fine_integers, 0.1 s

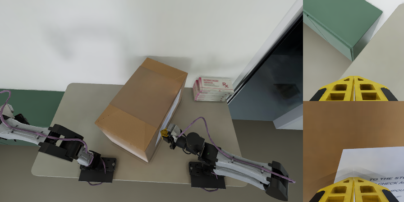R 140 -46 198, 48 85 -24, 87 -49 2, 0. L 136 655 261, 51 41 -75, 64 -77 1, 0. Camera -128 6 938, 53 2 -85, 4 -100 1
13969,-4550,19850,-17884,-10687,-14179,0,13611,65495,26107,-25808,-9368,-9754,0

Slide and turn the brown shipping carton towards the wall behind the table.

12729,-469,22988,-17135,-9497,-14601,0,13598,65479,26100,-25809,-9365,-9754,0
